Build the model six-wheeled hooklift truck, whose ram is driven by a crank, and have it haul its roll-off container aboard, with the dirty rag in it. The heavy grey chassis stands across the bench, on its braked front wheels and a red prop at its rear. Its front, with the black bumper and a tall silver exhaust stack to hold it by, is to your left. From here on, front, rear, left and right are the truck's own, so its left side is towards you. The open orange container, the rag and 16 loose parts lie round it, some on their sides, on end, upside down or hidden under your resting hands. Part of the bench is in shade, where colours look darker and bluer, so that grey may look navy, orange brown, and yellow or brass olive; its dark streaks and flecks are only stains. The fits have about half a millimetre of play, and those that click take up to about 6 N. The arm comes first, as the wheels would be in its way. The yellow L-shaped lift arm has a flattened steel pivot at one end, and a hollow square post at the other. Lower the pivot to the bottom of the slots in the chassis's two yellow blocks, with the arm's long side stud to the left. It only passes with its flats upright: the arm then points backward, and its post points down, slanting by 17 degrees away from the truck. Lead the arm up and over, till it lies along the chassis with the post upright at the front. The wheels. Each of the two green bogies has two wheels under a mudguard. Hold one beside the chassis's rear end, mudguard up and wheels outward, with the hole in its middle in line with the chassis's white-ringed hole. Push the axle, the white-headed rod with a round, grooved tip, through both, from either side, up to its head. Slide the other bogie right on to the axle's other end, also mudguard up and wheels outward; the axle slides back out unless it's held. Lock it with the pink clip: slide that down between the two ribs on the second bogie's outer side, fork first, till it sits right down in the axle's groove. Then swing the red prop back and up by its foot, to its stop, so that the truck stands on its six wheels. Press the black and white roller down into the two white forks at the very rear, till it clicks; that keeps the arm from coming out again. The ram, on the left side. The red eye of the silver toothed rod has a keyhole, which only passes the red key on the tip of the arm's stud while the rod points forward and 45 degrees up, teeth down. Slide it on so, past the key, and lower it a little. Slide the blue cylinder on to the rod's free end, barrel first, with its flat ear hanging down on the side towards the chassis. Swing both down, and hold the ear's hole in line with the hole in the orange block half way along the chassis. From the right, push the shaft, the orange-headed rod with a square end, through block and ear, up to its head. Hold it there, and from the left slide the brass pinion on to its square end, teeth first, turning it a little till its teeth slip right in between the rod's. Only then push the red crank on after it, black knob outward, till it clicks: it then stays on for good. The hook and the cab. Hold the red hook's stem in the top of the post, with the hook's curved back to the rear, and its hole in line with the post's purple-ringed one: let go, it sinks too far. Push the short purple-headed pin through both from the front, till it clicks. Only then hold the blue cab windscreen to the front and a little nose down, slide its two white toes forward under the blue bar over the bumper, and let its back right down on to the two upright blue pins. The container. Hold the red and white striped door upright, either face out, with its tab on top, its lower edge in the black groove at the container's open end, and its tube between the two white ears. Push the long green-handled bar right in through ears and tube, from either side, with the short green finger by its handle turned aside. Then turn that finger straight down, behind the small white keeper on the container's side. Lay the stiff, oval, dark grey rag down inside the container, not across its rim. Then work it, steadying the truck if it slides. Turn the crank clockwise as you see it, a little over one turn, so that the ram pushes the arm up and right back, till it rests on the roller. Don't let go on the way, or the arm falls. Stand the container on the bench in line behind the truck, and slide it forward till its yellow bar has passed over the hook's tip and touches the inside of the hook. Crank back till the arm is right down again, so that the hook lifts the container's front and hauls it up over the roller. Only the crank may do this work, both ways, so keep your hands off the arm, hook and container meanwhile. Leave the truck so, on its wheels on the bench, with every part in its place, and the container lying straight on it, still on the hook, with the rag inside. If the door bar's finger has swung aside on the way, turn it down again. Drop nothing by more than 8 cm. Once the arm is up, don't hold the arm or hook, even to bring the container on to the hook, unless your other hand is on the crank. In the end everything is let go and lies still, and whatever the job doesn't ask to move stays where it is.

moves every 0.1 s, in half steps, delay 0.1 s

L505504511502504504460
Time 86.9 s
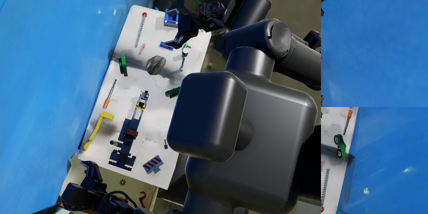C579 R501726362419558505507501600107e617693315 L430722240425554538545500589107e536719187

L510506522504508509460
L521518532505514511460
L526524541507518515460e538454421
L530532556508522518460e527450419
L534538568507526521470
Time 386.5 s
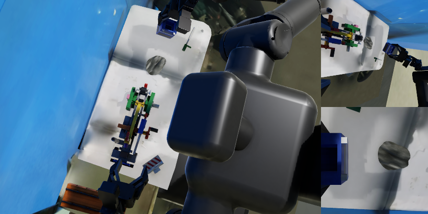C579 R506763378451586485413453517064e605682362 L481723252527545585595475483074e527690148

R482480380500494562490 L529548520516464449500
R483482378503484558490 L527546521516466449500
R486482374503474554490 L528546522515468447500
R484478375505464548490 L526546523514470445500
R486480379508458545490 L527544525513472443500
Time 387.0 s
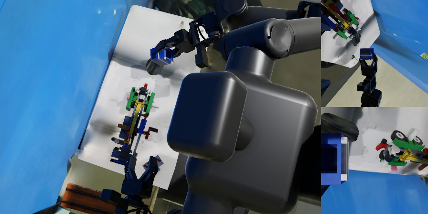C579 R501757347417550474448414500064e614688345 L488734258515521597575434502075e545698159

R484476380508456547490 L526544528513476441500
R484478380508456547490 L524542529515478442500
R484476380506454546490 L517536532513480448500
R484474380504454542490 L515532533510484449500
R483478378498446529490 L510522531509490458500e502520528
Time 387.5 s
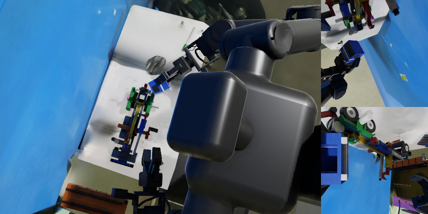C579 R497750315421518441493402479064e606695346 L494743266503505600532405503075e553704171

R481478377492438517490 L506516528509492467500e494516516
R477480394490442511490 L505512520505496478500
R476482401486448509490 L504506514503498483500
R477488421485458505490 L501502506501498493500
R473488437486468504490 Le489496485
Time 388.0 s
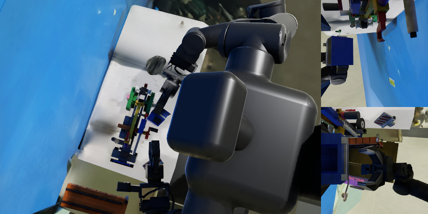C579 R493746286459501409511401494064e585706355 L494745271499499600513401499075e553707175

R477494455491478504490 Le486494480
R484494470493486503490 L504506498
R491498486496494500490 L502504499
R497500497 L501504497
L501504497
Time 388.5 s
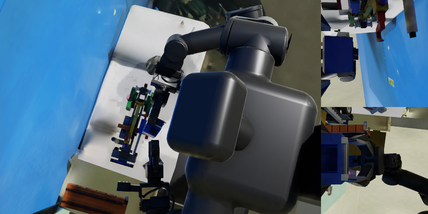C579 R491745281467497406512401499064e575711354 L494745271499499600514401499075e552707174

L501504497
hold
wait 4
L501500522
L501500541499502498500
L499496545
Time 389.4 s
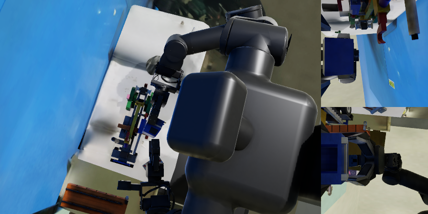C579 R491745281467497406512401499064e574711354 L495746275499500600513401500075e551708174

L497496537
L499498527e483506497
L500498520e482504489
L501500513
L501498511
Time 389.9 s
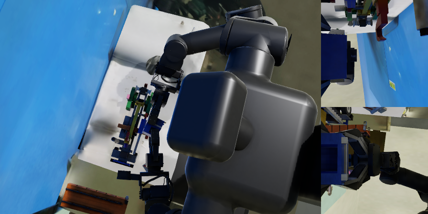C579 R491745281467497406512401499064e574711354 L495746281500500600513401500075e549710176

L498498505500500500460
L497498503500500500460
L497500503500500500460
L498500501500500500460
L498500501500500500460
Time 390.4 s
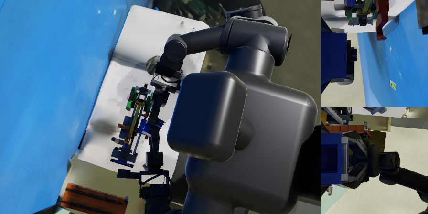C579 R491745281467497406512401499064e574711354 L495745281500500600512401500064e549710176

hold
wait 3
R499500498500500500514
R499500498500500500514
R499500498500500500511
hold
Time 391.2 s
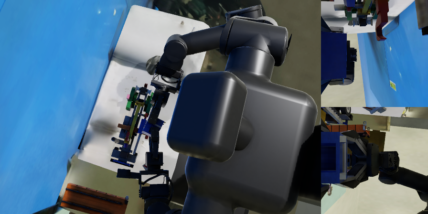C579 R491745281468497405512401499076e574711355 L495746281500500600512401500064e549710176

hold
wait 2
R502500508
R503500516
R507500530
R513502538
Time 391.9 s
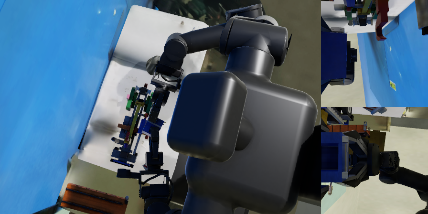C579 R491744283468496405513401500076e575710356 L495746281500500600512401500064e549710176

R517506547 Le491496486
R519508551 Le488496484
R515508548498508501500 L510504482501492506490
R513506542495516503500 L517504466503482512490
R517506552491524504500 L532506446501470517490
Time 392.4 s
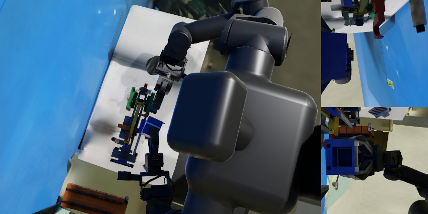C579 R494744295462493408515401502076e579705361 L495746278493498600518402499064e553705174

R517504565487532506500 L533504434499462522490
R516508559488528503500 L542506423493458528490e593408492
R515508548489522501500 L543508416485456534490e585408503
R510504535492516502500 L550510422475460536490
R509504524496512500500 L544510429467462539490
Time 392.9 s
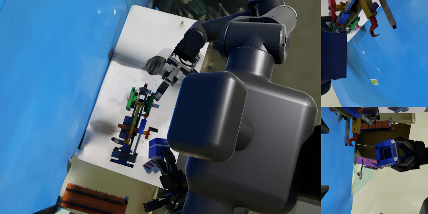C579 R497744308444482419521402508076e588701360 L502747258457500590545413521064e573687174

R506502513497506499500 L536508435461470540490e543444522
R504504505 L529508438455476541490e524458509
R502502504 L526502451450486539490
R501502502 L518502459447490533490
L508498459444496532490e512460497
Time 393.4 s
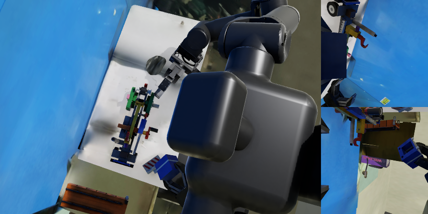C579 R497744309442481421521403508076e590701359 L508747244438515577564454561064e584673182

L503498463441498529490e508458490
L495490476439502526490
L485488478438500524490
L471484485437502520490e512438503
L463482495436504514490e505436487
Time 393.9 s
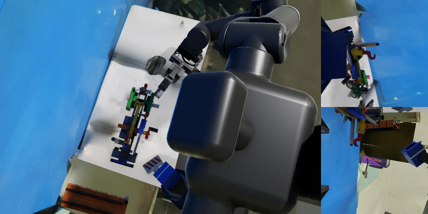C579 R497744310442481421521403508076e590701359 L505747237431541560569511572064e589662185

L453472513442508507490
L446470525448510502490
L435470530459512497490e499514503
L432470538467514491490e495558503
L432472543480516485490
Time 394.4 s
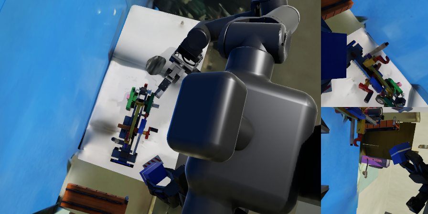C579 R497745310442481421521403508076e590701359 L492744241439568541577540549064e589660186

L433474542492516482490
L454480524499506494490e474588501
L477484513e483534486
L501498506
L500498504
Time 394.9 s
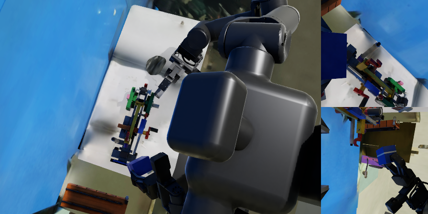C579 R497745310442481421521403508076e590701359 L483741246447574541583535543064e586676188

L502498504
L502498504
hold
hold
hold
Re502500499 Le505496511
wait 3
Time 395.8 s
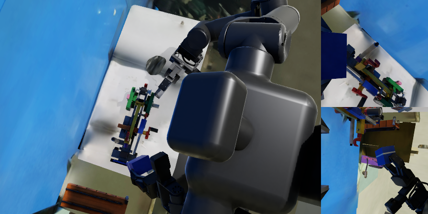C579 R497745309442481421520402509076e590701359 L483741247447574542583535543064e586677188

hold
L508516516504510494490
L512530536508520490490
L505530535508522494490e449558442
L501526526506520495490e439556429
L501524526506520493490
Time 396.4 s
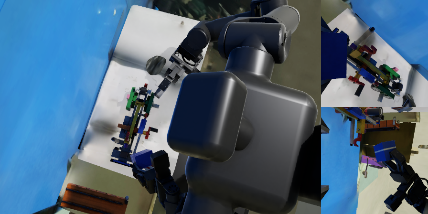C579 R497744310442481421521402508076e590701359 L486747253460574553591527532064e579685182

L500524524507520492490
L490518511506520493490e436542452
L479512498506522493490e426542444
L474506496506524493490
L471508494504522494490
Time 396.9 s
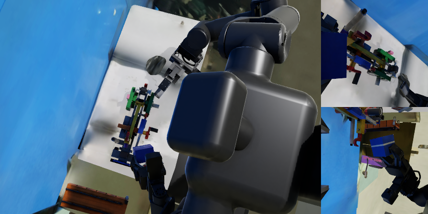C579 R497745310442481421521402508076e590701359 L485751256479573565598516515064e563696171

L453498484506526493490
L435490473507530490490
L440490475504518498490
L446494483505518497490
L457498489507524490490
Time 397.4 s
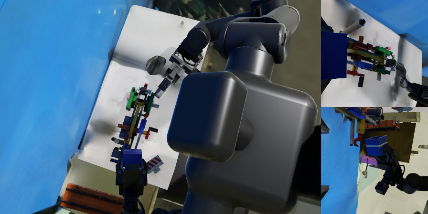C579 R497745310442481421521402508076e590701359 L475750253501569572600506493064e546705167

L452498487503514497490
L466508498504512498490
L478516504505516496490
L480518505504514494490
L488510503503508497490
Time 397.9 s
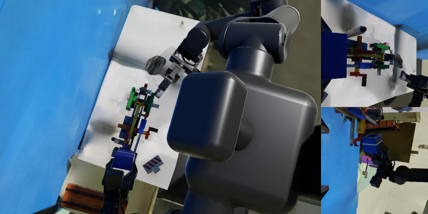C579 R497745310442481421521402508076e590701359 L467752252514566574598502479064e533709166

L490508502501506497490
L493510503503506497490
L491510504504506498490
L492510502501508497490
L494506501
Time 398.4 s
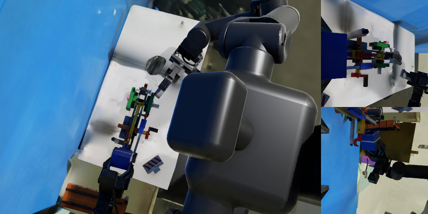C579 R497745310442481421521402508076e590701359 L465755253520564574597500474064e528711167

L495506503502504499490
L495508503503504497490
L496506502
hold
hold
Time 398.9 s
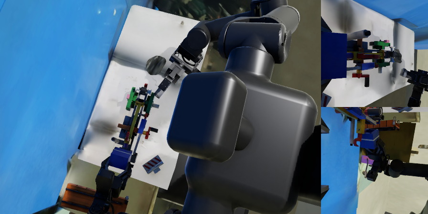C579 R497745310442481421521402508076e590701359 L464756253522563574596499472064e525712168

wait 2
L498504501503500501490
L497508503504500500490
L497512503
L500510504
L502510504
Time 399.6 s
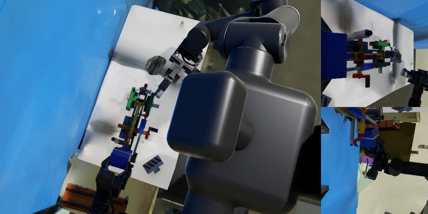C579 R497745310442481421521402508076e590701359 L464758253523562575596500471064e524712168

L501510502
L500512504
L500512509
L502510510
L502508508
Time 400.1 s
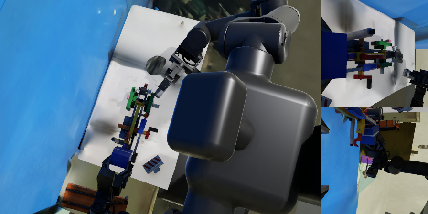C579 R497745310442481421521402508076e590701359 L465761255523562575596499472064e524713169

L501510506
L501510506
L501510506498500501490
L501512506495500503490
L500512504486500504490
